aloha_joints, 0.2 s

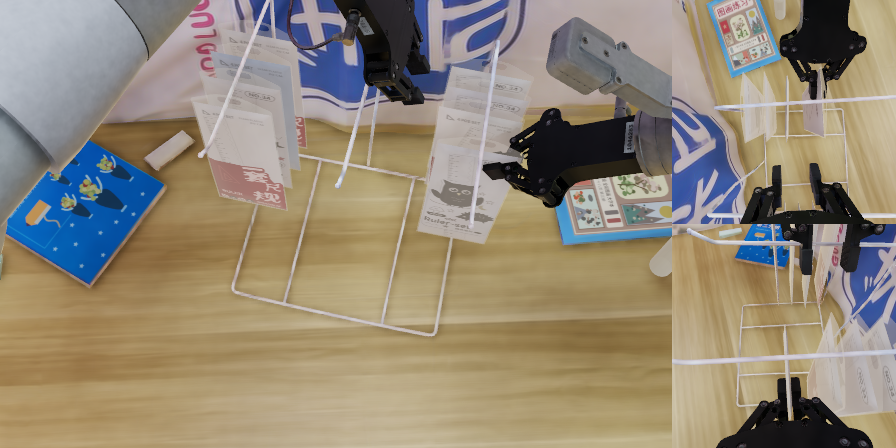R joints 60 52 -62 -87 41 25 58, 482 -97 246, 14 77 -62, 98 -17 0, 4. L joints -101 8 103 -44 -44 21 -80, 534 -10 311, -7 -43 -90, -99 17 0, 27. Camera 139 42 884, 40 2 -92, 4 -100 0
[-1.769, 0.148, 1.790, -0.765, -0.767, 0.358, -1.389, 0.38, 1.047, 0.915, -1.074, -1.512, 0.714, 0.444, 1.011, 0.05]

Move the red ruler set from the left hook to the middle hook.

[-1.769, 0.148, 1.790, -0.765, -0.767, 0.358, -1.389, 0.37, 1.039, 0.930, -1.068, -1.536, 0.736, 0.459, 1.010, 0.00]
